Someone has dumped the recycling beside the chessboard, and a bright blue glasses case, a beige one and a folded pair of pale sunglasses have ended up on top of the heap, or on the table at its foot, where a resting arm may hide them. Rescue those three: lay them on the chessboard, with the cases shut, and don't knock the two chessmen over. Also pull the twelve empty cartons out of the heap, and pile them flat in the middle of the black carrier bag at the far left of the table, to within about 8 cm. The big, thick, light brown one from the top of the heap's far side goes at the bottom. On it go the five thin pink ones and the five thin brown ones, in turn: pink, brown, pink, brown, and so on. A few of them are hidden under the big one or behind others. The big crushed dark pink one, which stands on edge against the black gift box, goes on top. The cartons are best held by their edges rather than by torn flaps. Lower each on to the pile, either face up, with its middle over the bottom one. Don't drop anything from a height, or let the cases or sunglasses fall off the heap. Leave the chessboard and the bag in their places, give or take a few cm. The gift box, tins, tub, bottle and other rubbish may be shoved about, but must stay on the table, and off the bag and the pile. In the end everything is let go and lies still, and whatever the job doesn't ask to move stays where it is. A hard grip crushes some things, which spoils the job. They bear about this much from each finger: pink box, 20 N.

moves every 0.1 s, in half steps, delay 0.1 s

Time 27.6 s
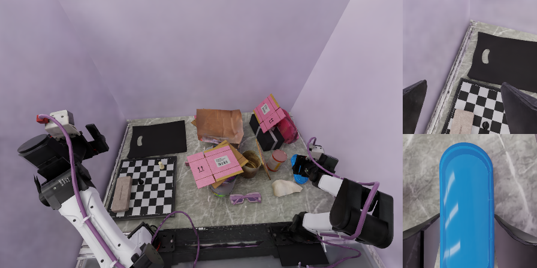C551 R625700353513564576598500483056 L399610338468526591594500533088

R499502496
R499502497
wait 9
R501488498
R500474500
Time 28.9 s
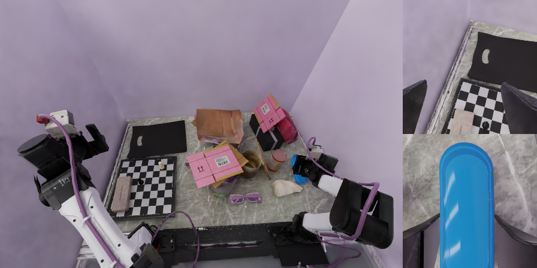C551 R625700353514564575598500483056 L399610338468526591594500533088

R500450500
R504426506
R505402510
R504394508
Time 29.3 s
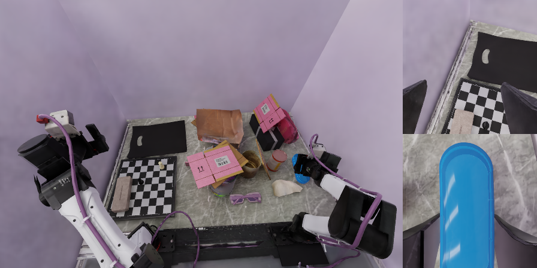C551 R625691353514565575598500482056 L399610338468526591594500533088

R501396503
R499400497
R498404495
R496404494
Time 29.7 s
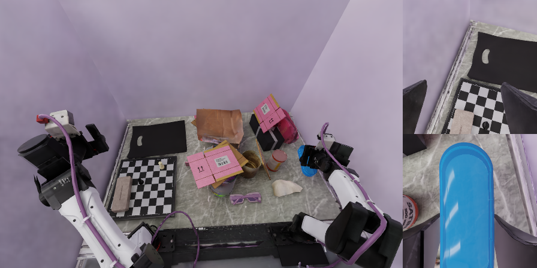C551 R626675354514563576598499482056 L399610338468526591594500533088

R496402494
R496400494
R484402492
R471404487
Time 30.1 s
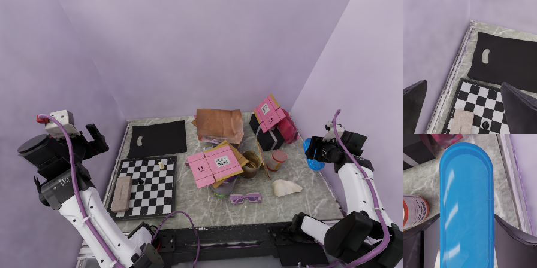C551 R626659354514564576598499482056 L399610338468526591594500533088

R447420483499496504490
R431434478501496504490
R424444475500498506490
R445462481500502506490
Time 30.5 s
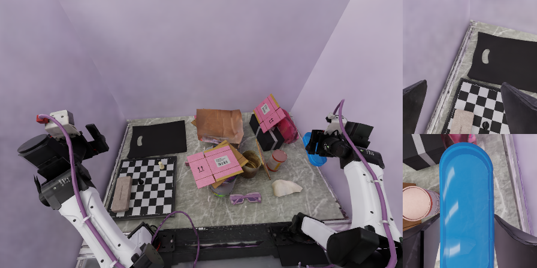C551 R616648351510564576599498489056 L399610338468526591594500533088

R448460484501502504490
R448460486502502505490
R431452484502500505490
R446452490505500504490
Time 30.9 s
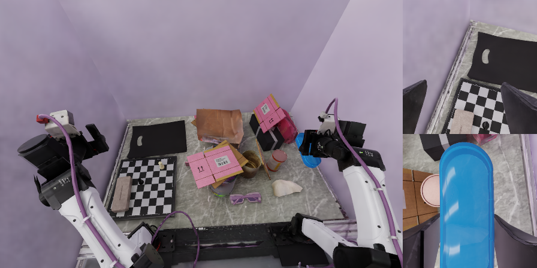C551 R605644348506566575600498493056 L399610338468526591594500533088

R449452488505502504490
R448456486505502504490
R431454484503500503490
R446458490505500504490
